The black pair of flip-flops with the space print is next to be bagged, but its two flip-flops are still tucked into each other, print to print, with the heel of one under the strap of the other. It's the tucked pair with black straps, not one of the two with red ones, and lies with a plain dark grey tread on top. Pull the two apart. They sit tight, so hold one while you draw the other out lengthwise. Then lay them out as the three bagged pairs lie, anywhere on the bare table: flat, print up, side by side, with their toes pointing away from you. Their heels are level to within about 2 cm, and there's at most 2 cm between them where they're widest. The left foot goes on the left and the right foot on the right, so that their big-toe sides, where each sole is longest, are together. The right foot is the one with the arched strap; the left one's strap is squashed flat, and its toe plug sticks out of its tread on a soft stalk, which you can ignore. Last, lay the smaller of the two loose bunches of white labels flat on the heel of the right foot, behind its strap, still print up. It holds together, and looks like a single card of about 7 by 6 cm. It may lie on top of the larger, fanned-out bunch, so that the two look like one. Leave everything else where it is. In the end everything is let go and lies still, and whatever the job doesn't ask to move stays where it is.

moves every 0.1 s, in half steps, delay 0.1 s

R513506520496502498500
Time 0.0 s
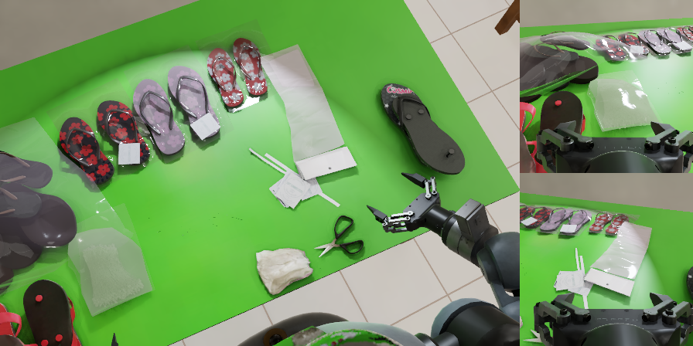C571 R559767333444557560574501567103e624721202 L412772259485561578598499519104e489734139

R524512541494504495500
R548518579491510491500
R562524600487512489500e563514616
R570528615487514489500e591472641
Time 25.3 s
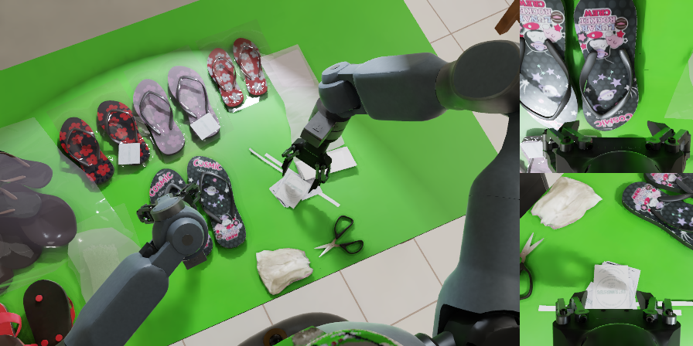C571 R517797344475590466419500558069e583659336 L443787336476584549411500455095e405729228

R496514496 L451446433e446440433
R497512496 L439456421e443428409
R497508496 L437466420
R499508497 L452472431
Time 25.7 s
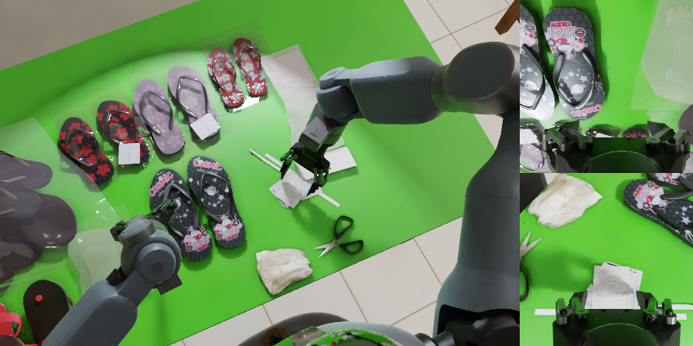C571 R517800343475590466419500558069e582661337 L432777322475583549411500454095e396718215

R499504497498500499494 L469480451
R501502498499500497494 L475486465
R501500498500500500488 L493494483
R502502496500500500488 L496496494
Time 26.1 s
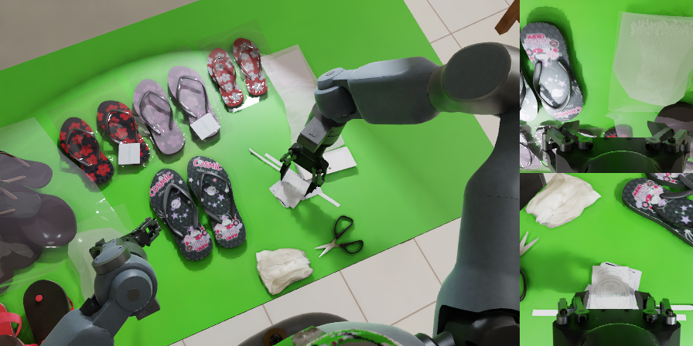C571 R516800343475591466419500558063e581661337 L425773313475583549411500455095e392711202

R504502496498500499488 L504498500
R504502496498500499488
R504502496498500499488
R504502496500500500488
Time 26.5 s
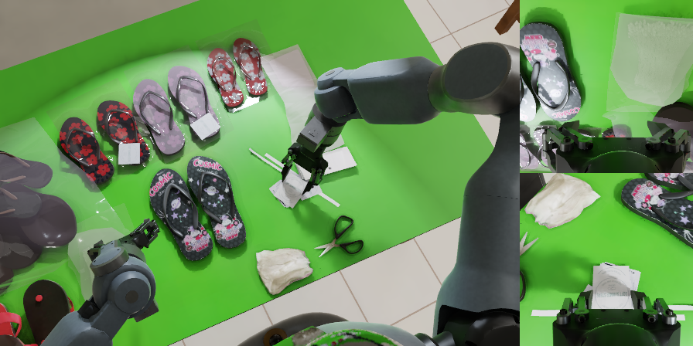C571 R516800343475590466419500558053e581661337 L425773312475583549411500455095e392710201

R504502496500500500494
R504502496498500499494
R504502496498500499494
R504502496499500497504
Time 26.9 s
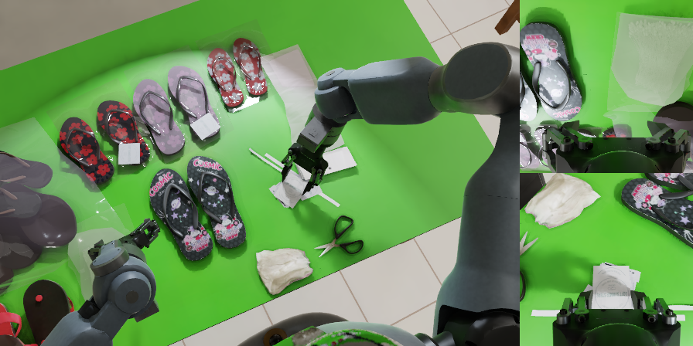C571 R516800343475590466419499558053e581661337 L425773312475583550411500455095e392710201

R504502497
R504502497
R504502496
R504502496
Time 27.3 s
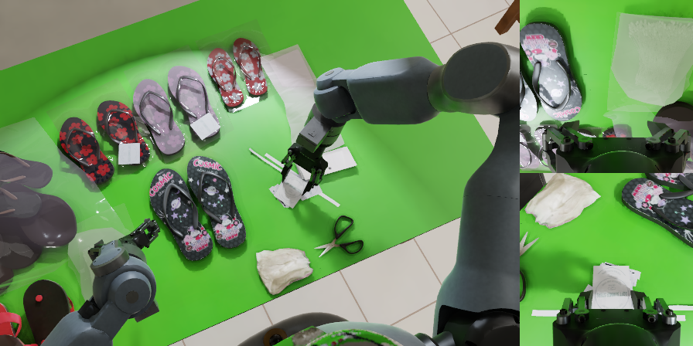C571 R516800343475591466419500558053e581660337 L425773312475583550411500455095e392710201

R504476497
R504448497500502500500
R495422493499506502500
R487412485499510502500
R457430461500518500500
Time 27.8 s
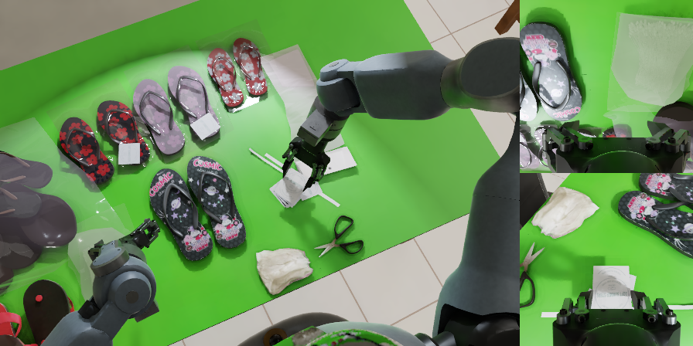C571 R515789343474591467421500561053e584655335 L425773312475583550411500455095e392710201

R430452438498526499500
R407476409497530501500e496494498
R396488404499534502500e487510507
R399496398495532502500
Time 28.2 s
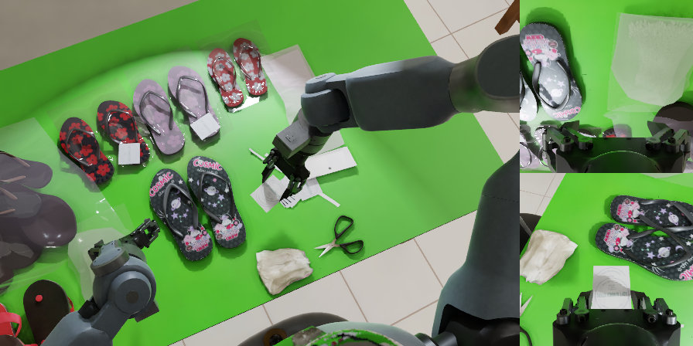C571 R500781333468591475436499577053e585649333 L425773312475583550411500455095e392710201

R406502402496530500500
R431522428497522501500
R455540442497514501500
R483564471498508499500
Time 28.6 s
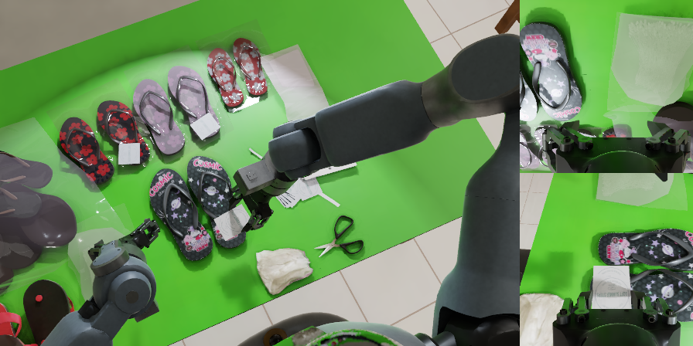C571 R483784318462591481453499588053e578654336 L425773312475583550411500455095e392710201

R495570482
R503558499
R504540502
R500518500e501520503
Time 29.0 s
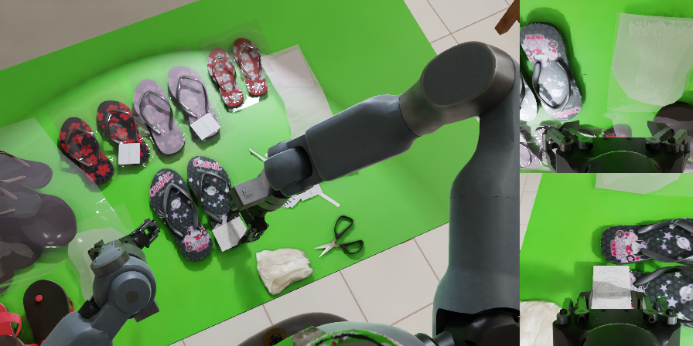C571 R481795315462590481455500589053e573662338 L425773312475583550411500455095e392710201

R503508499e505512503
hold
hold
hold
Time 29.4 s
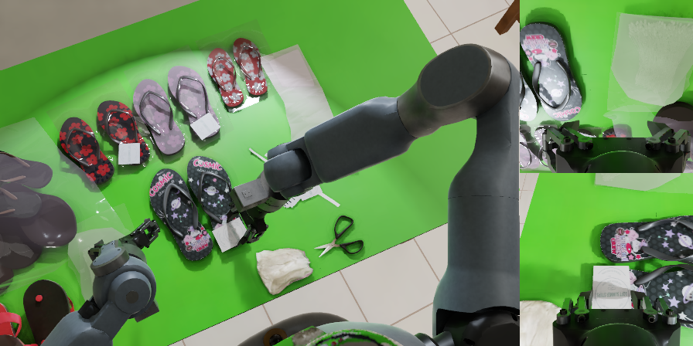C571 R481797315462591481455500589053e573664338 L425773312475583550411500455095e392710201

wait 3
R500500500500500500514
R500500500500500500514
R500500500500500500512
hold
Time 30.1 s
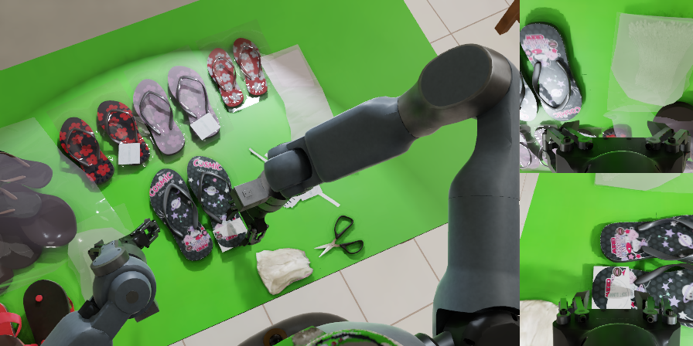C571 R481797315462590481455500589065e573664338 L425773312475583550411500455095e392710201

hold
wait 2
R507482504
R514464507
R525436512
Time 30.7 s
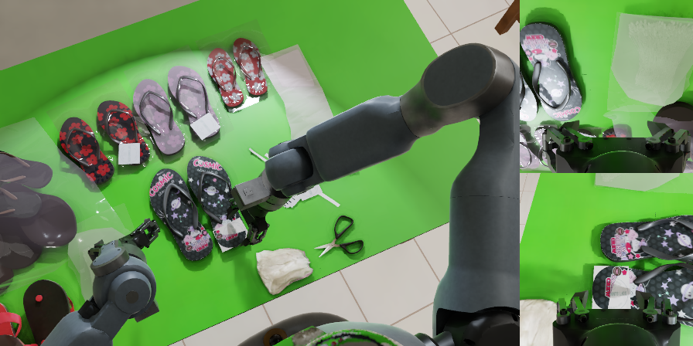C571 R482795316462590481455500589067e575663338 L425773312475583550411500455095e392710201

R536420513
R532420516
R528430512
R521450506
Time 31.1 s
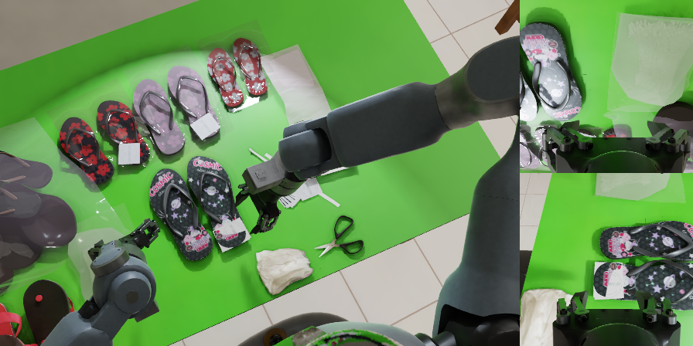C571 R488780320462590481455500589067e584653334 L425773312475583550411500455095e392710201

R516464504
R512484499
R505494498
R504500496
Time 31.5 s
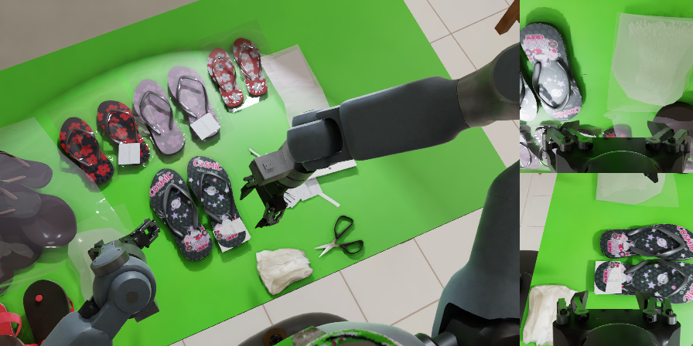C571 R490774321462590481455500589067e589649332 L425773312475583550411500455095e392710201

R502500496
hold
hold
hold
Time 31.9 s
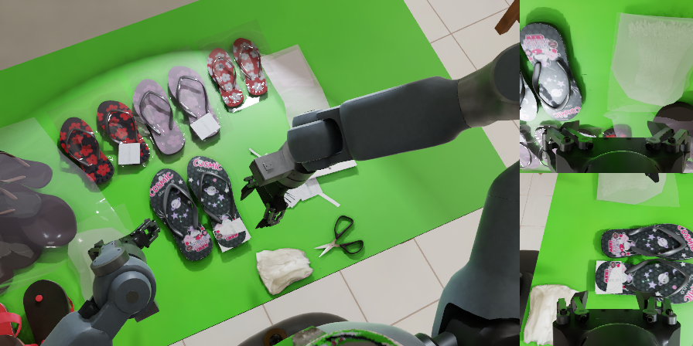C571 R490774321462590481455500589067e589649332 L425773312475583550411500455095e392710201

hold
hold
hold
hold
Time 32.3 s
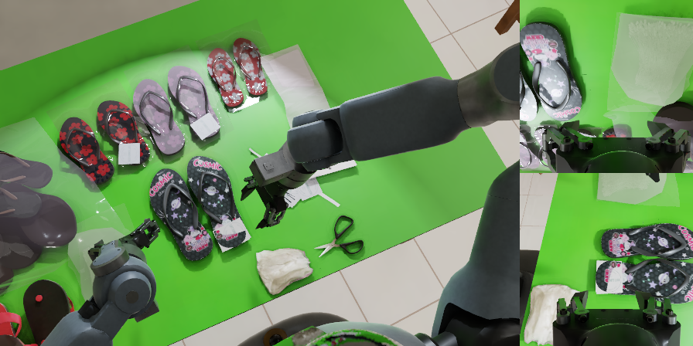C571 R490774320462590481455500589067e589649332 L425773312475583550411500455095e392710201

hold
hold
hold
hold
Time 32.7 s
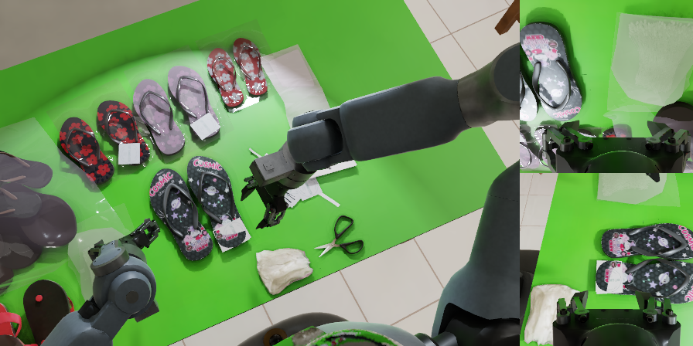C571 R490774320462590481455500589067e589649332 L425773312475583550411500455095e392710201

done
